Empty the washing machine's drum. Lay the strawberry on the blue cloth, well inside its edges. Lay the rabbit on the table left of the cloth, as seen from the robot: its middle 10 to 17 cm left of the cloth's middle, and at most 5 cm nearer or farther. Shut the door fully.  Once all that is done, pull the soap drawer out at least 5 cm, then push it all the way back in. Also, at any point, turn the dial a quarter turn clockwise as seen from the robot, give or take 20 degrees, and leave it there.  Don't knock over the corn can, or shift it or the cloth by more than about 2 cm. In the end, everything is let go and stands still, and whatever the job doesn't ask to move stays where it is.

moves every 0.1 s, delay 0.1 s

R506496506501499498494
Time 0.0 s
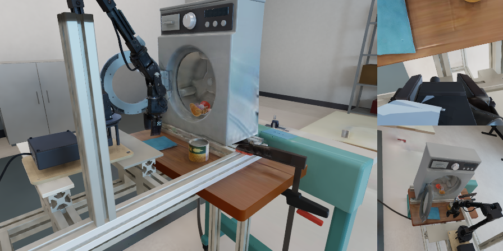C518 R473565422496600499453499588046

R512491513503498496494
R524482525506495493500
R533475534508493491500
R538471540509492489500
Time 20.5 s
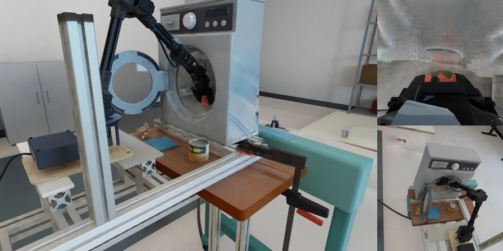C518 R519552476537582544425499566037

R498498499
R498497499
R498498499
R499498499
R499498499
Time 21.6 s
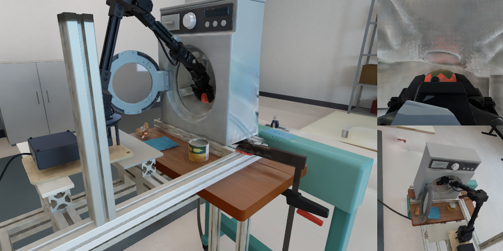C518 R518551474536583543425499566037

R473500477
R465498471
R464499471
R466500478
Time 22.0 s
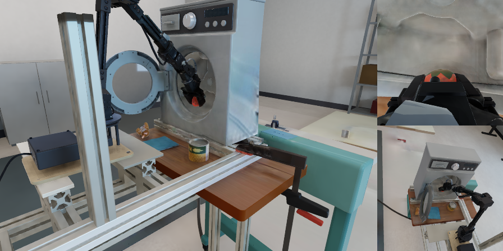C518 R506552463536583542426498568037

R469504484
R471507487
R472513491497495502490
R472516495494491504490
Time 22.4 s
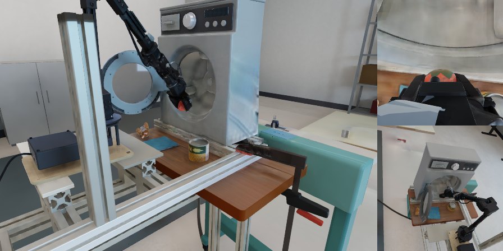C518 R495555456535584541425499567037

R473521500491489506490
R472527501489488507490
R470536504487486508490
R469540507487485509490
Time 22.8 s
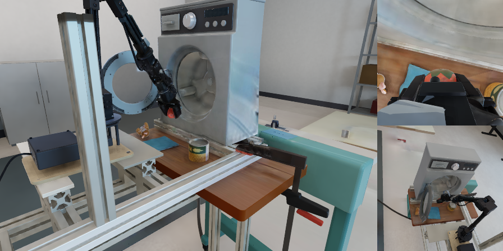C518 R485565456523591535416500555037

R474537505489488508490
R482531504491492505490
R490526504496496502490
R492524503
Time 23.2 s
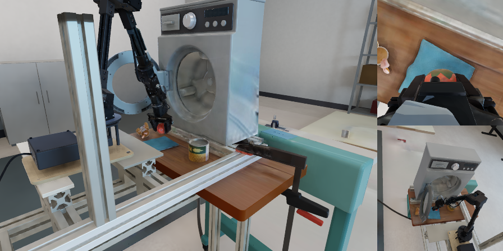C518 R476578455510597523411499545037

R496520502
R497518501
R498512501500499500514
R498505501500499500510
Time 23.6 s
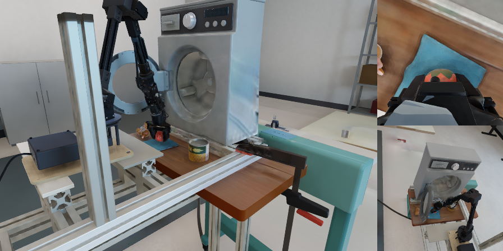C518 R476584455510597523411499545037

R498503502500499500509
R499502503
R499502503
R499501503
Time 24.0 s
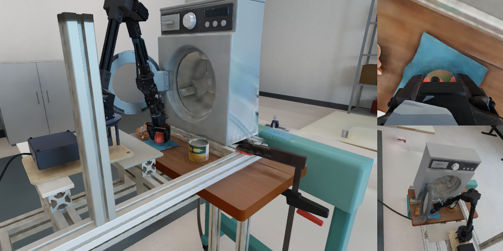C518 R475585455510597523410499545045

R500501503
R500500502
hold
hold
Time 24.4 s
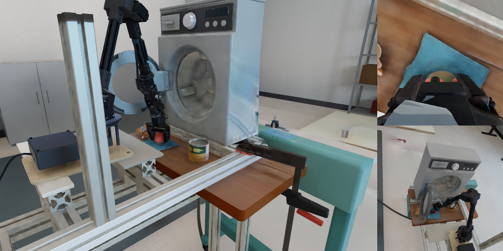C518 R475585456510597523410499544045

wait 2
R498490497
R496480494
R492460493500499500461
R487446491500497500461
R483436496501494500474
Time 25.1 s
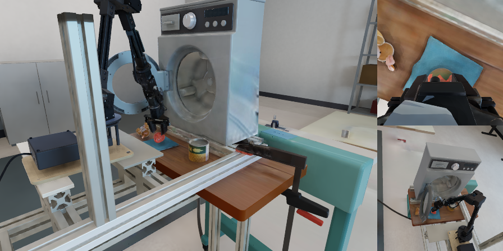C518 R473571455510596525409499542012

R482434500501492500494
R481433503501491500500
R481433504502490499500
R481432505502490499500
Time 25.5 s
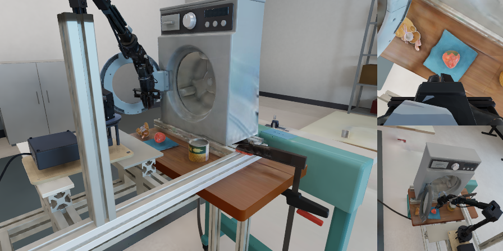C518 R465547454507597522406499533003

R481432504502490500500
R481433506502490500500
R481434507501490500500
R481439513501491500500
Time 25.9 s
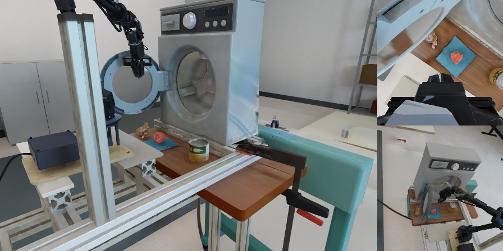C518 R458521456504597523402499522003

R482443518502491500500
R482457525501491500500
R481472532499491500500
R477487541498490500500
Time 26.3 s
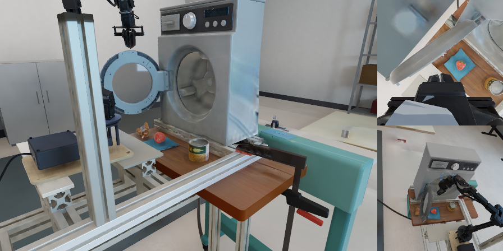C518 R451502466501596527401499510003

R474496547498490500500
R477507540497491500500
R481513531497492500500
R490525516498495500500
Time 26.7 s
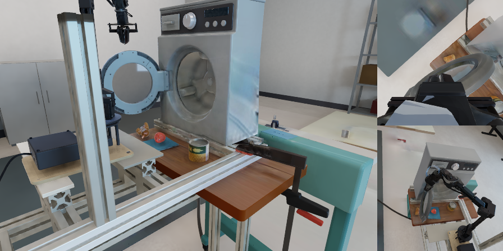C518 R442502482498597526400499499003

R495535506
R499532499
R500525496
R500513497
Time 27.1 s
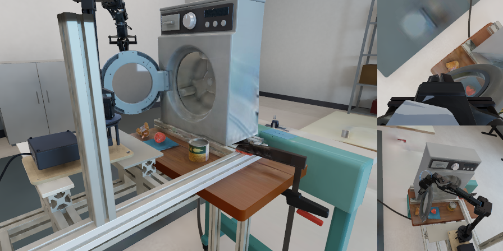C518 R441513485498596526400499497003

R500505497
R500501498
R500500498
R500500498
R500500498
R500501498
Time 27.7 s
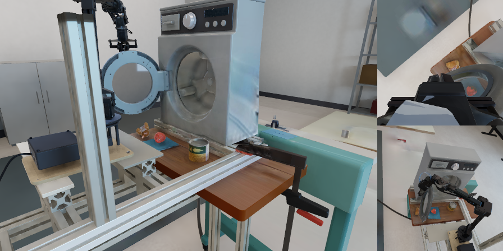C518 R441514485498597526400499497003

hold
hold
hold
R506500490500502500500
R511499481501504500500
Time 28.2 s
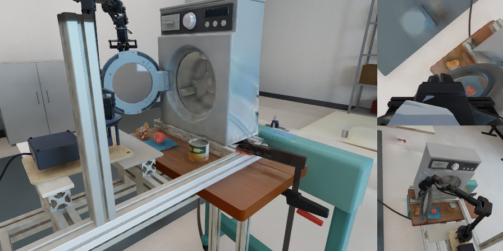C518 R441515483498597525400499497003

R518498470502505500500
R523497464503507500500
R528498461503510500500
R531499462505513499500
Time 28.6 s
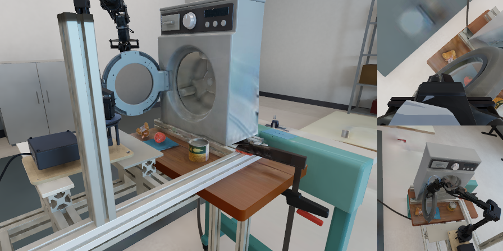C518 R448514471500596529400499504002

R535499466507515499500
R539499469507518499500
R544500475508520498500
R546499480510521497500
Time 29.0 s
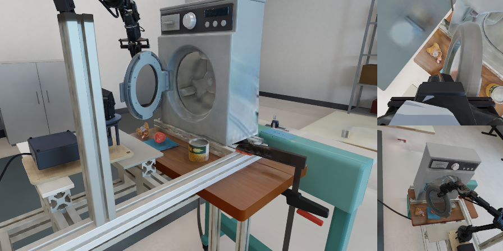C518 R462513460508592539403499524002

R548500486511521496500
R549500490511521495500
R547500496510519495500
R544500500509516495500
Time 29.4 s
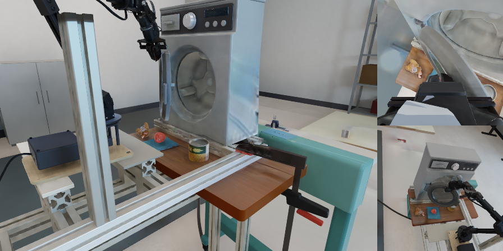C518 R480512457525583549412498547002

R533501503506511496500
R525503504503507498500
R520502506502505498500
R520502507502505498500
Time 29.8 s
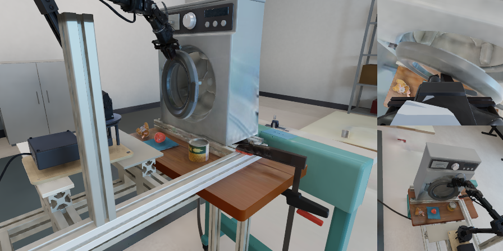C518 R490513458533579552417499556002

R518502507502504499500
R518500507503504498500
R513499504502503498500
R507499501
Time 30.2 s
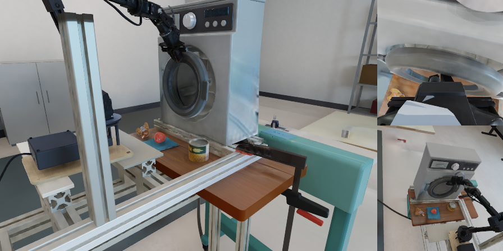C518 R494514460536577552419499558002

R506498501
R506498501
R506498501
R506498501
R505498501
R505498501
R505498501
R497493498498498491528
R490488494496495482528
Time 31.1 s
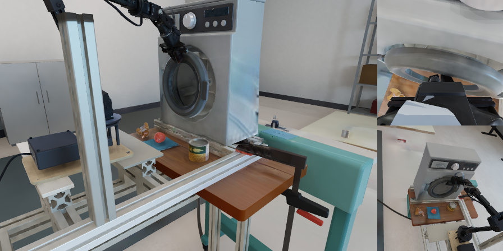C518 R494515460537578550418503557012

R484482497494491476517
R480479500493489473500
R478479509491487470500
R479477515490486468500
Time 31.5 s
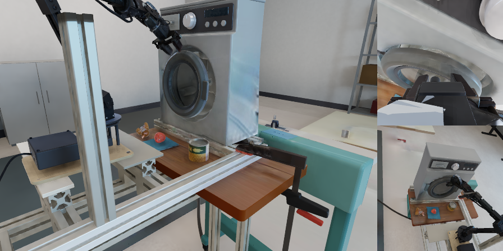C518 R491504461561561551421541545029

R480478519489486467500
R482478521490487467500
R484478523490487467500
R485478523489488466500
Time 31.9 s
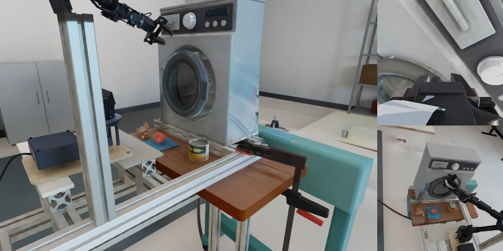C518 R485494468575535557445580523029

R486478522489488466500
R486478522488488465500
R491482519490490470500
R495486518493492476500
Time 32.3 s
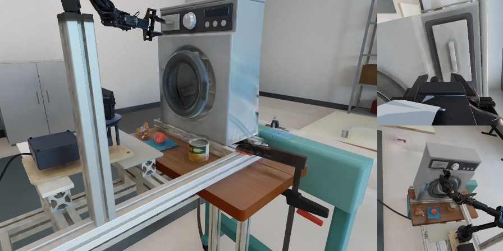C518 R480485476575508566486599504029

R503492517496496487500
R509496516499499496500
R513498513
R514499511
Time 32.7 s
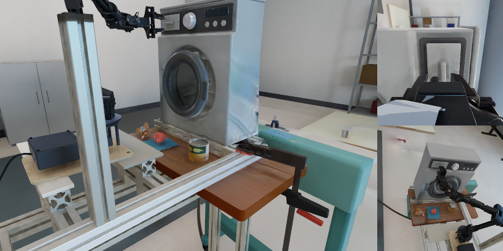C518 R481483482572502570497600500029

R510499506500501500471
R505500502500501500471
R501499500501501500484
R501501500500500500494
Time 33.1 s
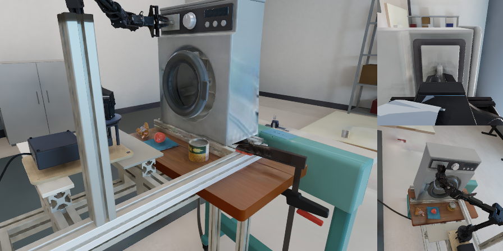C518 R483482484572501569498600501007

R501502500499500500494
R501502501500501500494
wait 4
R495501495
R490501491
R483499486
R478498481
R476498480
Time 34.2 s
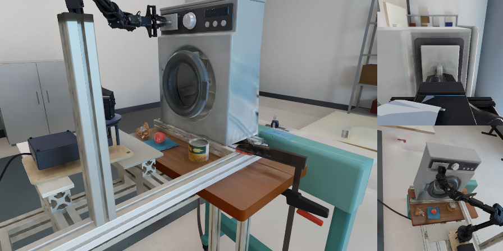C518 R480482481573500569499600501007

R476498480
R480498483
R484498486
R490498492
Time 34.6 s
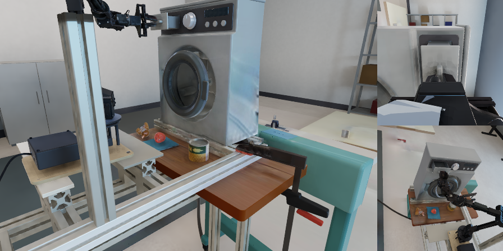C518 R473482475573500568499600501007

R494498496
R497498497
R497498497
R497498497
R496498497
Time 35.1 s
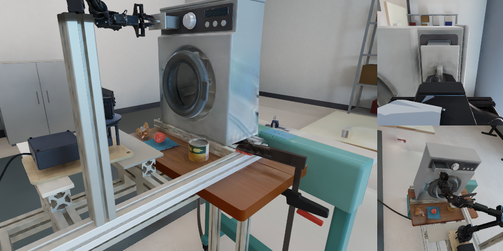C518 R472482474573500568499600501007

R498499498
R498498499
R499499499
hold
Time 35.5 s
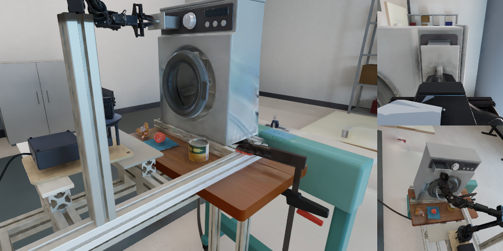C518 R472482474573500568498600501007

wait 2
R507500506
R514500512
R522500519
R528503523
R528503522
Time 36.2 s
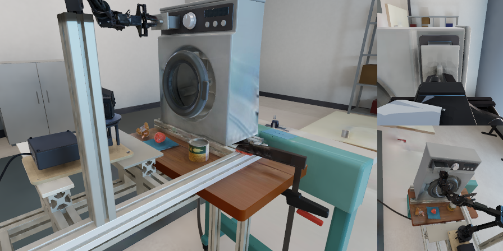C518 R477482478572501569498600501007

R525503519
R520504515
R516504512
R511504508499501500514
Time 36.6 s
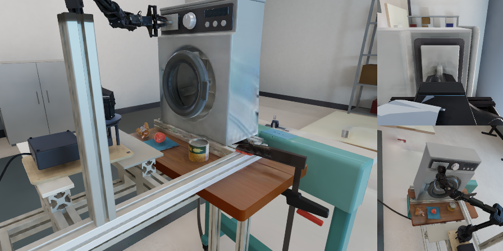C518 R483482484572501569498600501007

R507503505499501500514
R506503503499501500511
R505501502
R505502502
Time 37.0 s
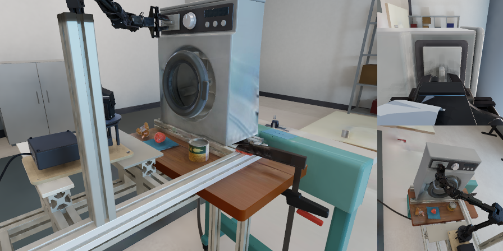C518 R484482485572501569498600500019

R505502502
R504502501
R502500501
hold
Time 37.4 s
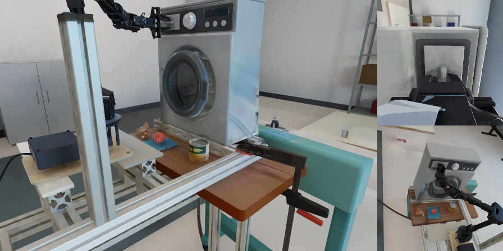C518 R485483485573502569498600500019

hold
hold
hold
R494501492498500498527
R488501484496500497527
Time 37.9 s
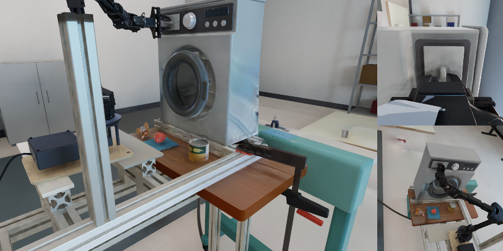C518 R485483485573502569498600500030

R487500481493499494516
R489499480492499492500
R497500479485500486500
R503500478478501480500
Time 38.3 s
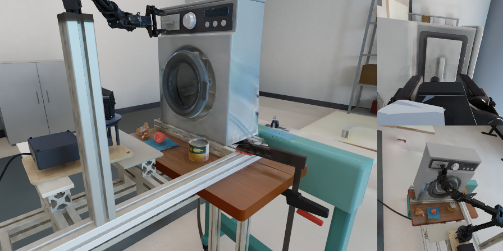C518 R481482478572501570512598486045

R511500478475501478500
R514500479473501477500
R517500478473501476500
R517500478473501476500
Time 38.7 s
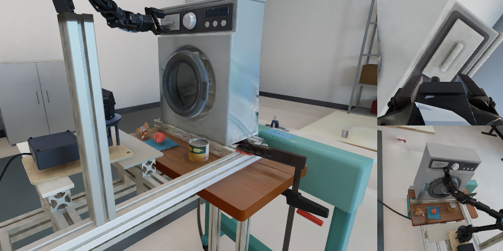C518 R486483471572503569542577452045

R518500478473501475500
R518500478473501476500
R517500478473502476500
R517500478473502476500
